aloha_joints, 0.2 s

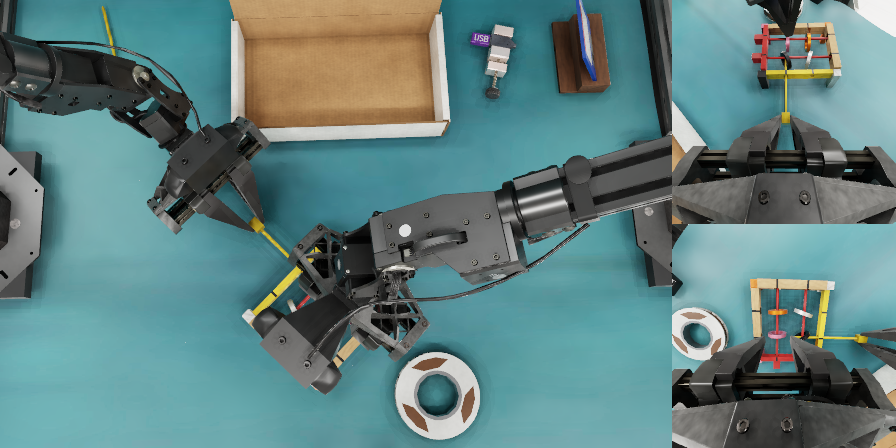R joints 10 21 6 12 49 -42, -118 -3 73, -19 20 -96, 70 72 0, 36. L joints 23 12 48 -83 46 139, -2 107 38, -54 -54 -65, -70 71 0, 11. Camera -166 4 766, 21 0 -98, -2 -100 0
[0.410, 0.211, 0.829, -1.443, 0.806, 2.425, 0.17, 0.171, 0.374, 0.111, 0.207, 0.863, -0.734, 0.56]

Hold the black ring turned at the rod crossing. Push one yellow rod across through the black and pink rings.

[0.410, 0.211, 0.829, -1.443, 0.806, 2.425, 0.00, 0.167, 0.408, 0.126, 0.225, 0.831, -0.761, 0.54]
